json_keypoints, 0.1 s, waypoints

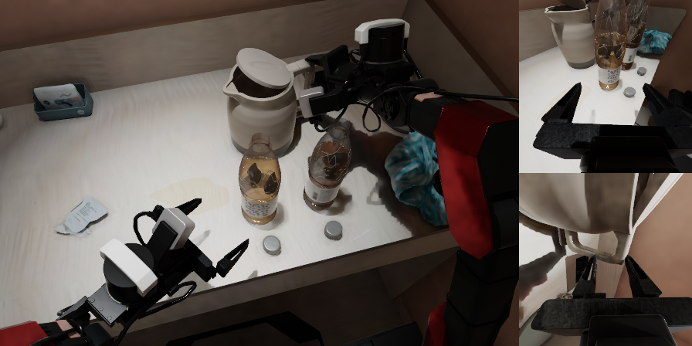R 527 -251 151, 79 38 -48, 42 22 88, 45. L 276 -32 106, 59 -77 -24, -80 -61 1, 99. Camera 29 -45 654, 51 -10 -85, -20 -98 0
{"right": {"points": [431.7, -296.5, 208.8, 513.0, -258.5, 122.7, 540.7, -244.0, 180.0]}, "left": {"points": [206.1, 60.9, 134.8, 228.9, -68.2, 106.8, 324.0, 4.2, 105.5]}}

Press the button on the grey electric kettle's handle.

{"right": {"points": [432.8, -293.8, 210.2, 509.8, -258.5, 119.3, 540.7, -243.7, 174.2]}, "left": {"points": [206.2, 60.9, 135.7, 228.2, -68.4, 106.8, 324.4, 4.3, 106.4]}}
